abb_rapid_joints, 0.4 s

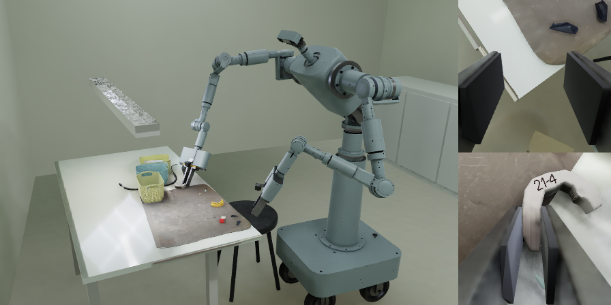R joints 41 91 -67 -61 145 -4 -10, 650 -159 20, 46 37 -81, 63 -77 0, 13. L joints -138 -64 117 -125 -22 84 -9, 492 352 98, 41 -23 -88, -50 -87 0, 46. Camera 1092 1675 866, -32 -88 -34, -94 34 0
T_ROB_R: MoveAbsJ [40.8,91.3,-67.2,-60.7,144.9,-3.9,-10.2], vmax, fine, tool0;
T_ROB_R: g_MoveTo 12.8;
T_ROB_L: MoveAbsJ [-138.0,-63.6,116.7,-124.9,-22.1,84.2,-8.9], vmax, fine, tool0;
T_ROB_L: g_MoveTo 45.6;

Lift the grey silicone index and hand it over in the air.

T_ROB_R: MoveAbsJ [45.0,91.7,-68.3,-64.7,146.1,-4.1,-9.1], vmax, fine, tool0;
T_ROB_R: g_MoveTo 4.2;
T_ROB_L: MoveAbsJ [-138.0,-63.8,117.0,-124.9,-21.9,84.2,-9.0], vmax, fine, tool0;
T_ROB_L: g_MoveTo 45.1;
